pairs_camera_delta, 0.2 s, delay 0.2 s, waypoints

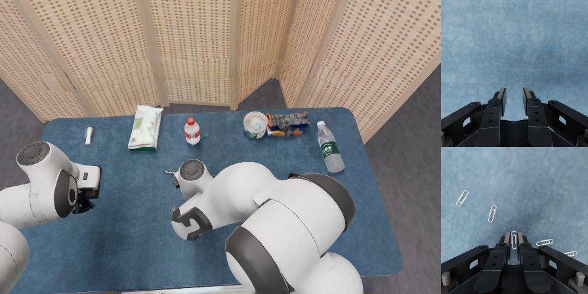R -82 220 1072, -1 48 88, 83 -48 28, 9. L -419 171 927, -1 48 88, 9 87 -48, 24. Camera 1084, 1 -49 -87

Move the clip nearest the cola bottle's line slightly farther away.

R: position x=+0 y=-8 z=+15 rotation rx=-0.1 ry=-0.8 rz=-1.4 grip=-1 | L: position x=+0 y=+0 z=+0 rotation rx=+0.0 ry=-0.3 rz=-0.1 grip=-1
